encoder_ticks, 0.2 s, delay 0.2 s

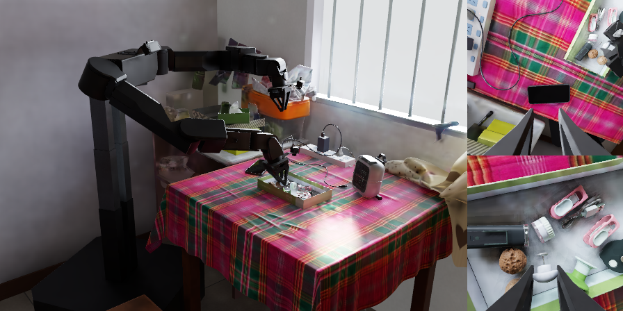R joints -59 -5 66 -38 -40 3 63, 604 56 43, 33 9 -94, 69 -70 17, 25. L joints 86 -43 -84 86 85 36 -83, 543 258 277, 20 -3 -98, -12 -99 0, 27. Camera 1045 -1661 792, -33 88 -34, 94 35 0
1376,1988,2793,1617,1590,2081,2764,25,3030,1563,1095,3031,3010,2458,1107,27

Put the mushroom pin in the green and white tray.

1371,1971,2799,1667,1597,2080,2735,0,3030,1563,1095,3031,3010,2458,1107,28
